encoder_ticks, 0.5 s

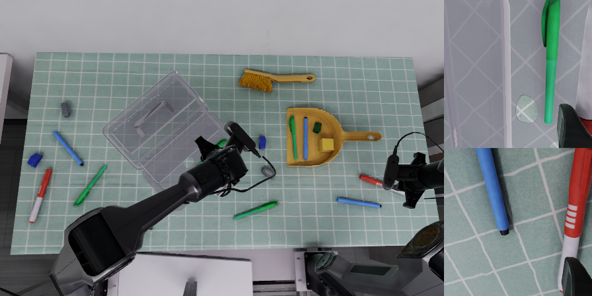R joints -44 102 -62 -2 56 -112, 218 -525 79, -4 -6 -100, 93 -36 -1, 20. L joints -57 118 -92 18 67 -15, 283 -16 93, 21 10 -97, -72 -66 -22, 15. Camera 147 12 868, 21 -6 -98, -1 -100 6
1544,3203,1341,2022,2680,775,20,1405,3396,997,2249,2815,1878,15

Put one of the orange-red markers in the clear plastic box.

1543,3245,1368,2012,2614,794,41,1412,3450,976,2253,2818,1870,0
